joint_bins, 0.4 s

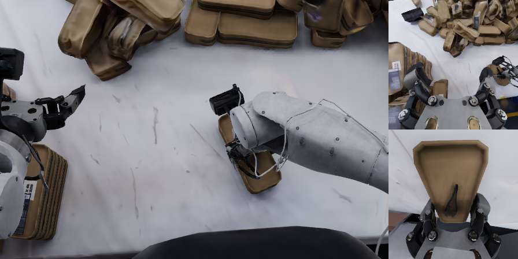R joints -21 -59 -1 -85 -12 38 70, 385 -129 37, -1 0 -100, 34 -94 0, 85. L joints 69 -54 -85 -136 56 23 -81, 453 232 364, 80 -15 -58, -17 -98 2, 120. Camera 183 13 1051, 25 -2 -97, -9 -100 0

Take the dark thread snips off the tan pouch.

142 126 119 116 121 99 140 94 128 128 128 128 128 128 128 255
